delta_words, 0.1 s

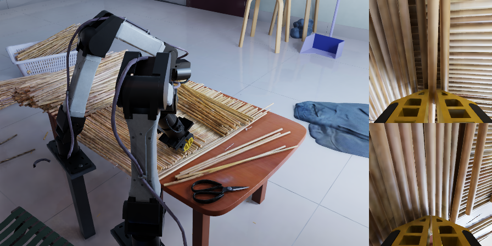R 3 643 883, 38 86 34, 62 -51 60, 0. L -94 645 1055, -12 99 -12, 73 17 66, 6. Camera 671, 0 53 85, 100 0 0

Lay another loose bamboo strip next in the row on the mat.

R left 9 down 11 near 4 tipnear 2 ccw 1 tipleft 2 L right 4 up 9 away 5 ccw 1 tipright 1 close 5
